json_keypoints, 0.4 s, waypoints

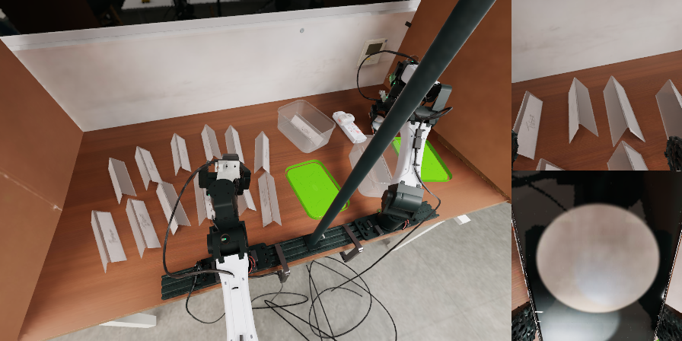R 422 -522 42, -1 1 -100, -44 -90 0, 72. L 240 219 182, 99 -12 -10, -14 -98 -17, 90. Camera -168 234 667, 59 -16 -79, -26 -96 0
{"right": {"points": [422.6, -522.7, 162.2, 442.1, -480.7, 42.4, 401.9, -563.1, 42.0]}, "left": {"points": [121.1, 233.6, 193.6, 231.9, 165.2, 172.6, 247.2, 272.2, 191.0]}}

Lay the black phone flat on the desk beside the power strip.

{"right": {"points": [426.8, -518.7, 129.1, 443.1, -478.9, 9.3, 406.1, -555.0, 8.9]}, "left": {"points": [121.1, 233.6, 193.7, 231.9, 165.2, 172.8, 247.2, 272.1, 191.3]}}
